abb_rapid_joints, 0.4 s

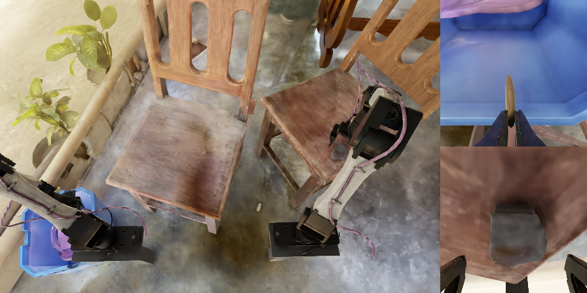R joints -33 124 89 -70 0 1, 289 -494 540, -21 13 -97, -55 -84 0, 79. L joints 59 145 54 -5 7 -46, 156 527 309, 6 -15 -99, 97 26 2, 5. Camera -134 -44 1367, 47 -1 -88, -2 -100 0
T_ROB_R: MoveAbsJ [-32.6,123.6,89.5,-70.0,0.1,0.6], vmax, fine, tool0;
T_ROB_R: g_MoveTo 78.7;
T_ROB_L: MoveAbsJ [59.0,144.7,53.7,-4.7,7.4,-45.6], vmax, fine, tool0;
T_ROB_L: g_MoveTo 5.1;

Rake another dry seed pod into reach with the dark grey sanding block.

T_ROB_R: MoveAbsJ [-32.7,118.6,80.7,-61.1,0.2,0.1], vmax, fine, tool0;
T_ROB_R: g_MoveTo 77.7;
T_ROB_L: MoveAbsJ [59.3,160.3,62.5,1.3,3.7,-44.2], vmax, fine, tool0;
T_ROB_L: g_MoveTo 0.0;
